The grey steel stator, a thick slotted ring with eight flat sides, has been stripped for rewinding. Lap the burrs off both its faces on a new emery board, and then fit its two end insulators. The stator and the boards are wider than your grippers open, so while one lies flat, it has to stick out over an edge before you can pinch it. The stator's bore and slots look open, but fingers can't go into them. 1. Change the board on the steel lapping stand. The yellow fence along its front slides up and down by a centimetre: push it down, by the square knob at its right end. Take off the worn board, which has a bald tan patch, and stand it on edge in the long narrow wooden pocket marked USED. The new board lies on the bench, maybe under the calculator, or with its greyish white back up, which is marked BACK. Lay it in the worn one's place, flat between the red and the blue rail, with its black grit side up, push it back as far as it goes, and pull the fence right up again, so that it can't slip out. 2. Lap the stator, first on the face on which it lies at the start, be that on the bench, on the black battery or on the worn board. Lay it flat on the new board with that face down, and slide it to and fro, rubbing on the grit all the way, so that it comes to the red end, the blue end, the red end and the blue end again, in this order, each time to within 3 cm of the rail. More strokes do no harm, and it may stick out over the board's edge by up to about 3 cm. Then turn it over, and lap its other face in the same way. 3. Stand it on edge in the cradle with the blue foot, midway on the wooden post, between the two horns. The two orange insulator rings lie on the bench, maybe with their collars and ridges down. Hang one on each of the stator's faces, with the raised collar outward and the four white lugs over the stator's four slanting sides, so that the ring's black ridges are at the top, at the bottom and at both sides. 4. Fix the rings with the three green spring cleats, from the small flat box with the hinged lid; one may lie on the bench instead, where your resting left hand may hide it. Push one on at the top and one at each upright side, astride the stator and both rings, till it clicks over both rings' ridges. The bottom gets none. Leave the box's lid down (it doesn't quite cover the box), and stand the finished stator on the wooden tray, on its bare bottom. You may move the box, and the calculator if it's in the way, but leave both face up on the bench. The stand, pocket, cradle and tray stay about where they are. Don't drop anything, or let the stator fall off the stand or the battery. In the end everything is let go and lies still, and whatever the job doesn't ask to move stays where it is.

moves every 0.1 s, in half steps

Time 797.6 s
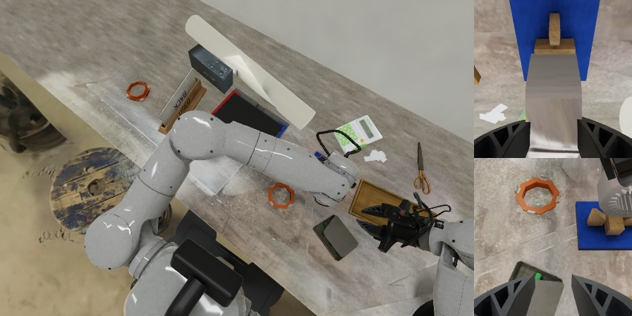C570 R586689276453582534558500581030e586648183 L571699317531586541419501559038e476630312

L501492509
L501492509
L501490509
L501490509
L501492509
L502496511
L502502511
L501508512
L501512512e504490492
L501508509e503484491
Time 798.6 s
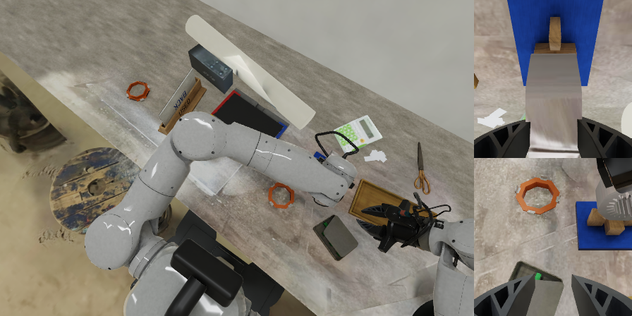C570 R586689276453582534558500581030e586648183 L571703317531586540419501559038e476631312

L499500510507498500490
L502500511506498498490
L502504511
L502502511
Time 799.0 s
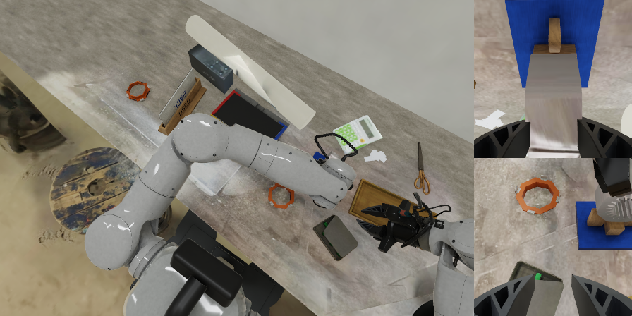C570 R586689276453582534558500581030e586648183 L572704317531586542419500559038e477630311

L499502510
L502502511
L501502509e501490494
L501502512e501490494
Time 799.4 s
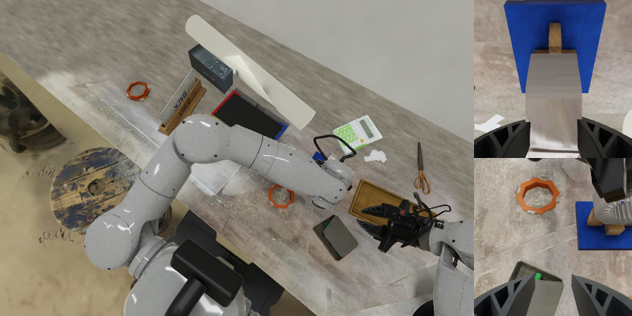C570 R586689276453582534558500581030e586648183 L571707317530586541419501559038e477630311

L502494513
L501494512
L502496511
L502500511
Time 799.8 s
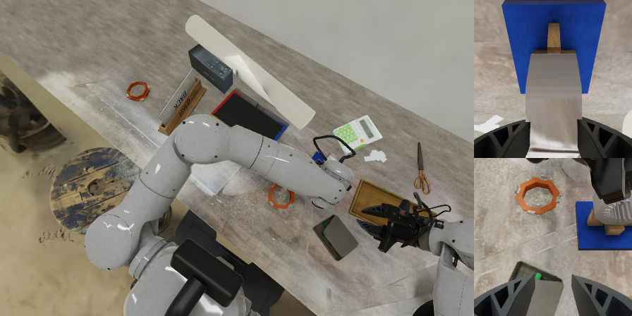C570 R586689276453582534558500581030e586648183 L571707317530586541419500558038e478630310

L502500511
L502502511
L501502509
L501504509
